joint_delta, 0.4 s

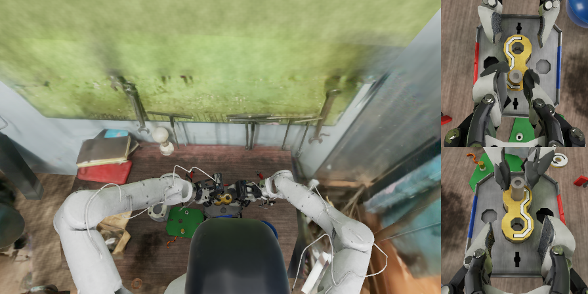R joints -11 -49 -9 -73 -44 -53 -13, 431 -42 125, -10 89 -44, 99 12 0, 58. L joints -21 -59 44 -97 6 -17 -3, 426 13 147, 13 -70 -70, -98 -18 0, 16. Camera 78 20 1211, 49 -1 -87, 1 -100 2

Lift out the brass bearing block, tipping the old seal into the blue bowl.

R527482446508518521476460 L500500500500500500500484
